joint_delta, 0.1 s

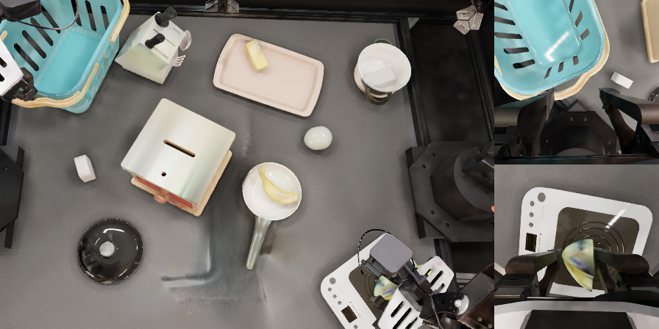R joints 52 0 42 -13 53 108, -189 -272 55, 14 11 -98, 67 -74 1, 36. L joints 43 -39 44 3 76 -1, 141 330 188, 12 -11 -99, -70 -71 -1, 52. Camera -183 40 781, 30 -10 -95, -4 -99 10

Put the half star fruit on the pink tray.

R471450496505546457494
